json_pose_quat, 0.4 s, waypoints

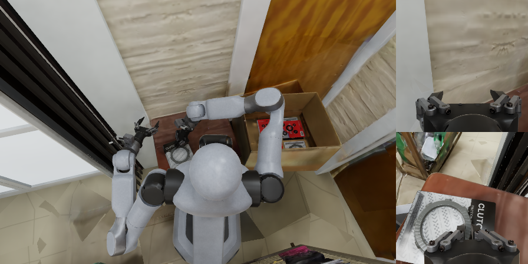R 296 191 39, -30 42 -85, 82 57 -1, 13. L 415 324 155, 92 -27 -29, -27 -96 3, 90. Camera -176 34 1165, 45 2 -89, 2 -100 -2
{"right": {"position": [0.296, 0.191, 0.039], "rotation": [0.241, -0.445, -0.854, -0.122], "gripper": 0.013}, "left": {"position": [0.415, 0.324, 0.155], "rotation": [0.093, 0.795, -0.102, 0.590], "gripper": 0.090}}

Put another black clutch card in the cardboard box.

{"right": {"position": [0.312, 0.171, 0.087], "rotation": [0.241, -0.444, -0.854, -0.124], "gripper": 0.000}}
